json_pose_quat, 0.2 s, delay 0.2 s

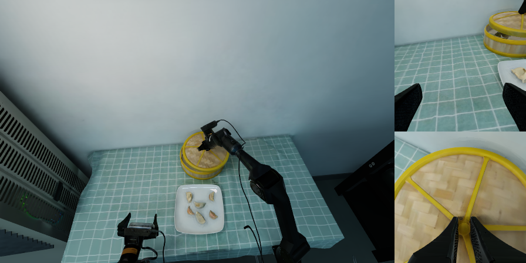R 508 -34 146, 46 23 -86, 45 -89 0, 15. L 172 272 152, 94 -10 -34, -14 -99 -9, 99. Camera -87 51 953, 65 -4 -75, -10 -99 -3
{"right": {"position": [0.508, -0.034, 0.146], "rotation": [0.061, -0.938, -0.222, -0.258], "gripper": 0.015}, "left": {"position": [0.172, 0.272, 0.152], "rotation": [0.002, 0.814, -0.081, 0.575], "gripper": 0.099}}

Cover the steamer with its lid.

{"right": {"position": [0.508, -0.019, 0.147], "rotation": [0.067, -0.934, -0.239, -0.259], "gripper": 0.000}}
